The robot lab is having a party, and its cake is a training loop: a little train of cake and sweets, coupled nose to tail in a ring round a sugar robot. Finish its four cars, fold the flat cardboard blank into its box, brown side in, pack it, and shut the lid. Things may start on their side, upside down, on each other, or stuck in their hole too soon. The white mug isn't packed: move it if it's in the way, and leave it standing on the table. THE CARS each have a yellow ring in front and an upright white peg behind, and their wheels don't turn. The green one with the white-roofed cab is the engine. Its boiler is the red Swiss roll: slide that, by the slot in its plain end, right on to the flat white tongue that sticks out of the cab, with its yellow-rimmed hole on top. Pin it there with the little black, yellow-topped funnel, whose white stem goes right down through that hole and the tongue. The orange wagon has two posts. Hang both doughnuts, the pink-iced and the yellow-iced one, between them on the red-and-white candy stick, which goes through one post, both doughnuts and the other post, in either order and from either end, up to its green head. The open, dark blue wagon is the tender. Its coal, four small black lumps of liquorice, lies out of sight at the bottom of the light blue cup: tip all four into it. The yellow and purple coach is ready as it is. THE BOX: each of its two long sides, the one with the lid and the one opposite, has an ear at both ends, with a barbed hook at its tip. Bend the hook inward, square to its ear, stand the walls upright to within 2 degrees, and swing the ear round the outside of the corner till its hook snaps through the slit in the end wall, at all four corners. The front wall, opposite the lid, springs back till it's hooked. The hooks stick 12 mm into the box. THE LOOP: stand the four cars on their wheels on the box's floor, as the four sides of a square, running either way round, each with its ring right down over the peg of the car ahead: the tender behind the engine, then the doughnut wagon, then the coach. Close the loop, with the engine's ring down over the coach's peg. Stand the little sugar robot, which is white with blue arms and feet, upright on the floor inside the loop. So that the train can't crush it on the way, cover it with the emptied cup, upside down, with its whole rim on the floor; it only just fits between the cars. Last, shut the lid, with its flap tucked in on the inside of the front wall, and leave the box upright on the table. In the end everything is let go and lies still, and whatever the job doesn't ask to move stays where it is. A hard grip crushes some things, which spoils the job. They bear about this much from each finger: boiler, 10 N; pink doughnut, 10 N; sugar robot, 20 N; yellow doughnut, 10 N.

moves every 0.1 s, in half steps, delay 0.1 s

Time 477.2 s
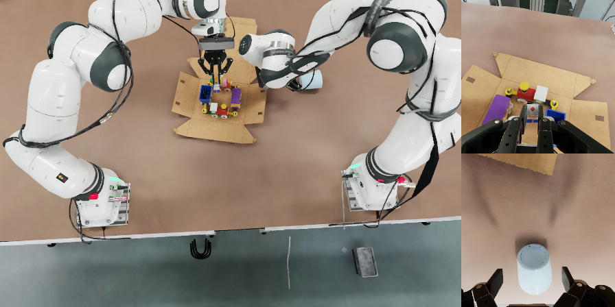C572 R568770417566574511484500599084e597637363 L482751400501576435401493490019e410655361

L526520500505514491500
L524518499505514491500
L522514498505510494500
L517512499505506496500
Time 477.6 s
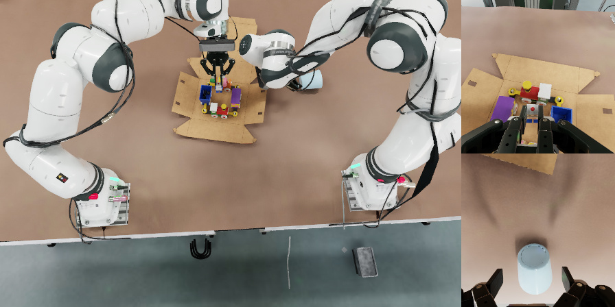C572 R569770417566574511484500599084e597637363 L484754400501577436400499498019e411656361

L513508497
L512506499
L509506498
L510506497
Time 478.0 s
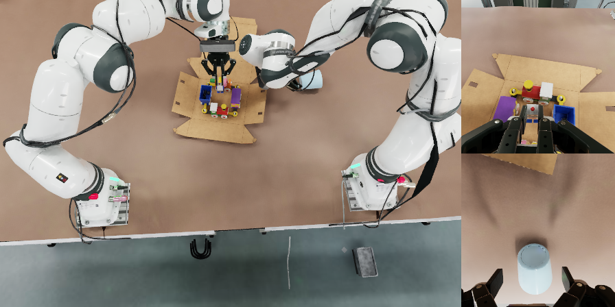C572 R569770417566574511484500599084e597637363 L485754400501577436400500499019e412657361

L508506497
L506504498
hold
L497502502
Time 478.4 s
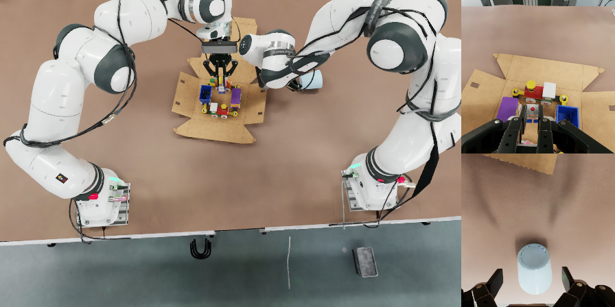C572 R569770417566574511484500599084e597637363 L487755400501578437400501500019e412657361

L495500504
L497500502
hold
hold
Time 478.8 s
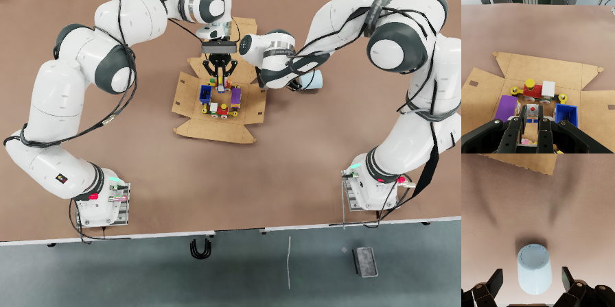C572 R568770417566574511484500599084e597637363 L486755400500578437400500500019e412657361

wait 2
R514516502 L502514499
R528534504 L500530500
R538544506 L500546500
R543550507 L499556498
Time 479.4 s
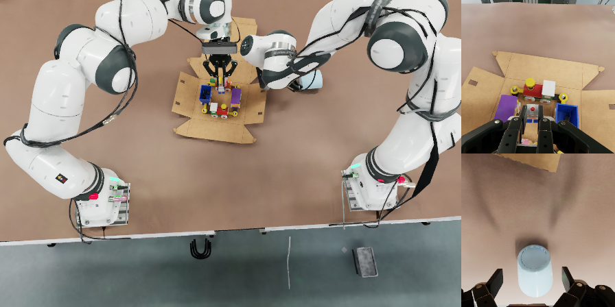C572 R570772417566575511484500599084e598637363 L486757400500578437400500499019e413658361

R536548507 L499558498
R529544508 L497554500
R515536506 L497536500
R511532507 L497528500
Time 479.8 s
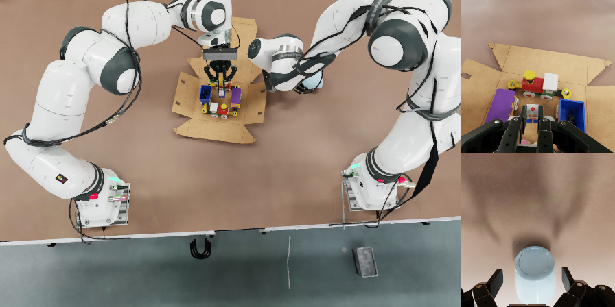C572 R576776417565575511483501599084e599637364 L486764400500578437400499499019e414661362

R511532507 L498522501
R506528508 L498522501
R505526506 L500524500
R501522507 L499522498
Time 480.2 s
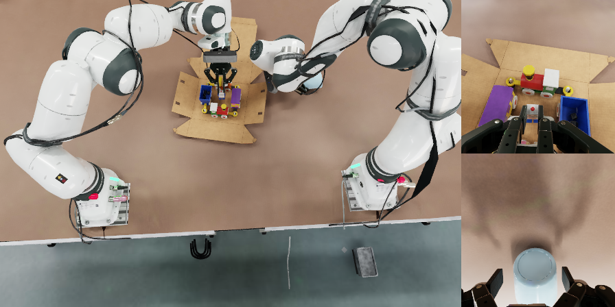C572 R578778417565575511483501599084e599637365 L486769400500578437400499499019e414663363

R501520507 L499522498
R498518507 L498520501
R498518507 L498520501
R498516507 L498520501
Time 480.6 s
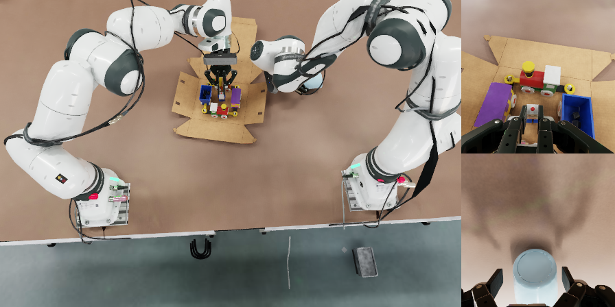C572 R578779417565575511483500599084e599638365 L486772400500578437400499499019e415664363

R498512507 L498514501
R495506506 L500508500e493506508
R493502508 L501504502e493504508
R494498505
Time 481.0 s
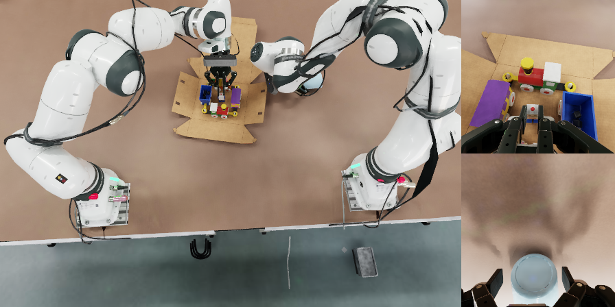C572 R578781418566575510484500599084e598639367 L486774400500578437400499499019e415665364

R497496502
R500496500
R502496496
R502496496
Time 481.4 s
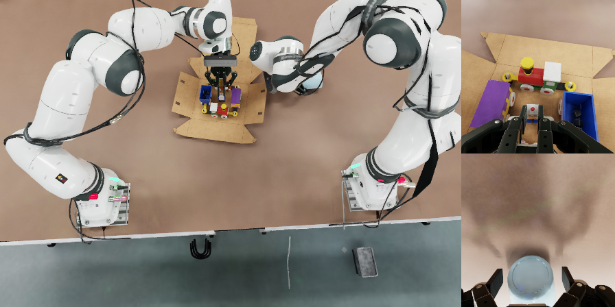C572 R577781419565575511484500599084e598640367 L486774400500578438400500500019e415665364

R503496498
R503496498
R506496498
R503496498
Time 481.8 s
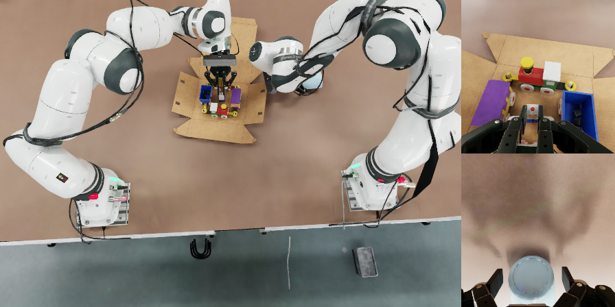C572 R577781419566575511484500599084e598640367 L486774400501578437400500500019e414665365

R503496498
hold
hold
R502498499499500498460 L500500500501500502512
R502498499499500498460 L500500500500500500512
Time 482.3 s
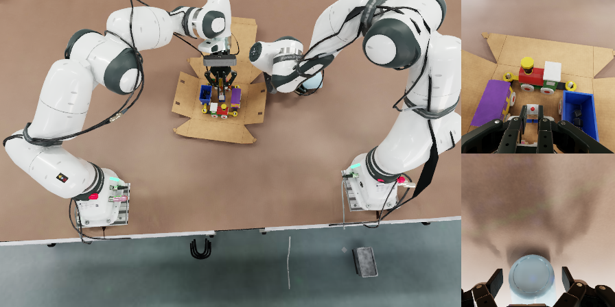C572 R578781418566574511484500599084e598640367 L486774400501578437400500500019e414665365

R499498498500500500460 L499500498500500500511
R497500500500500500460
R497500500500500500460
R500500500500500500460
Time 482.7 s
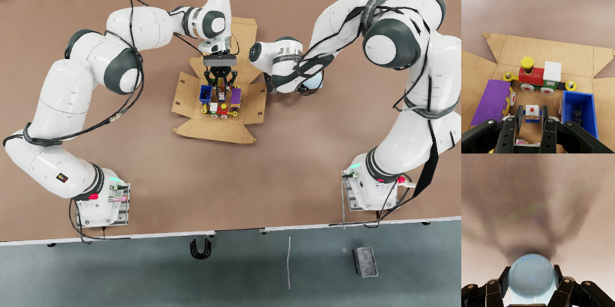C572 R578781418567574511484500599064e598640367 L486774400501578437400500499031e414665365

R500500500500500500460
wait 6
L499488506
L500478510
L499458521
L498442530
L495442529
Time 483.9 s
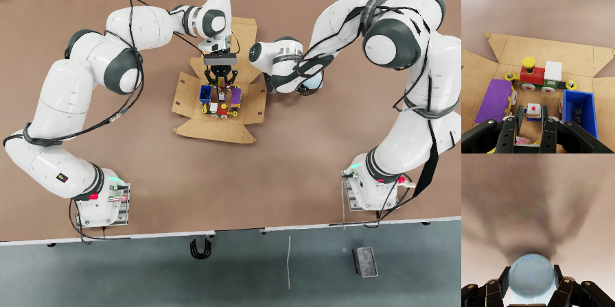C572 R578781418567574511484500599064e598640367 L487772401501578437400501499031e414665365

L494444528
L491452525
L492458522
L490464520
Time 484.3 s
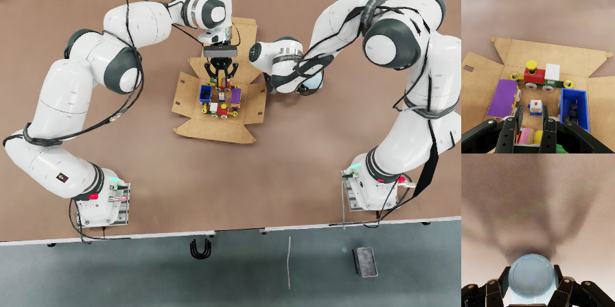C572 R578781418567574511484500599064e598640367 L487765405501578438400501499031e414665365

L491468517
L491472517
L492474516
L492476516
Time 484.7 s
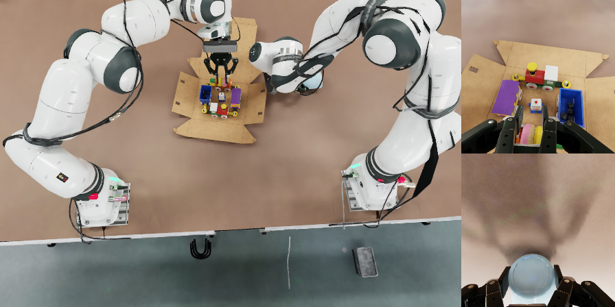C572 R578781418567574511484500599064e598640367 L487761407501578438400501499031e413665365

L491480515
L491486512
L491492512
L492496509
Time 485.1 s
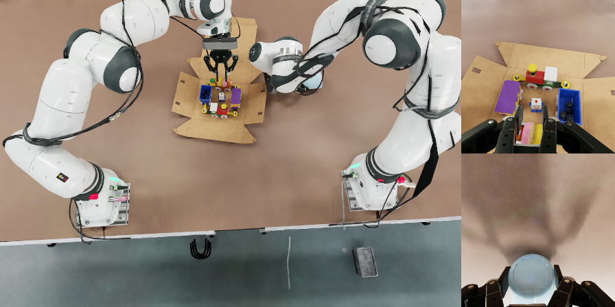C572 R578781418567574511484500599064e598640367 L487759408501578438400501499031e413665365

L492496509
L491496507
L491496507
L493496508
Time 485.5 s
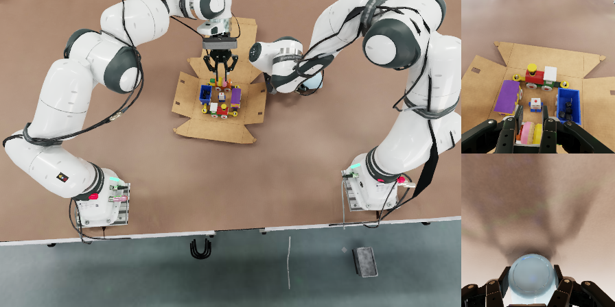C572 R578781418567574511484500599064e598640367 L487759408501578438400501499031e413666365

L496498505
hold
hold
hold
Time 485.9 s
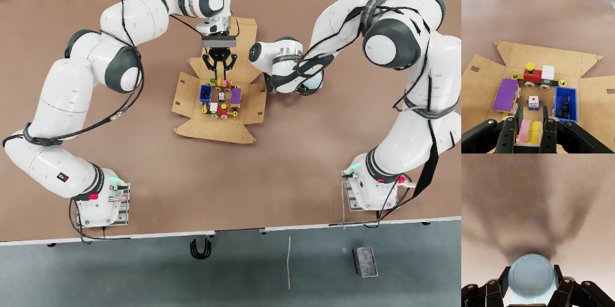C572 R578781418567574511484500599064e598640367 L486759409501578437400500499031e413667366

hold
L503498498
L503498498
hold
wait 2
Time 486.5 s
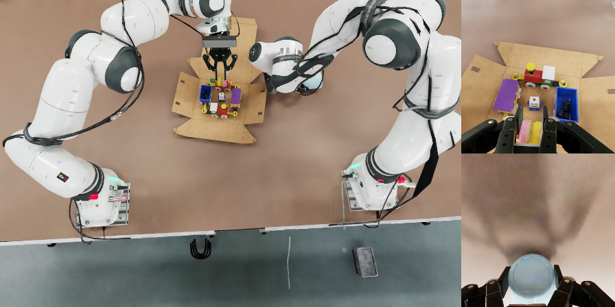C572 R578781418567574511484500599064e598639367 L486759409501578437400500499031e413667366

hold
R500472500 L492464499495492504490
R498444501 L484426499491484507490
R488420497496500505490 L476422498483472511491
R478404492493498511490 L470430498479462512500
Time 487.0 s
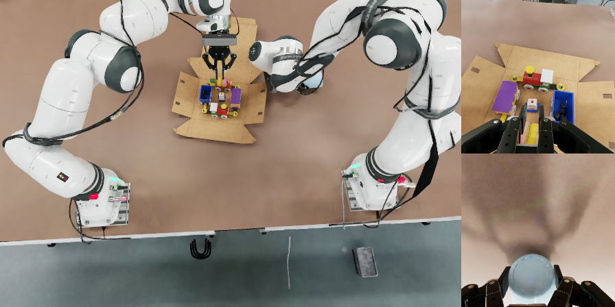C572 R578779419567574511484499599064e598638366 L485755409500576435400496496021e412667367

R460404481488494520490 L468452495475456510500
R452410474484492525490 L467470490473454511500
R450430468480492530490 L465482484470452510500
R447446468479492534490 L464486480470452513500
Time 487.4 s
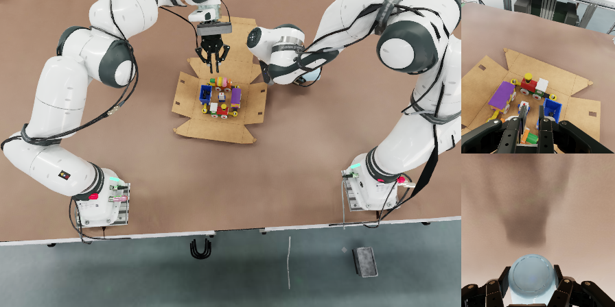C572 R572767420562578511481501598064e601633360 L480748410506571430403488479020e408666368

R443462469478490537490 L464486480470452513500
R441470470478490537490 L463484478470452513500
R440472471478488537490 L464482480473452514500
R438474472478488537490 L462484481473452514500
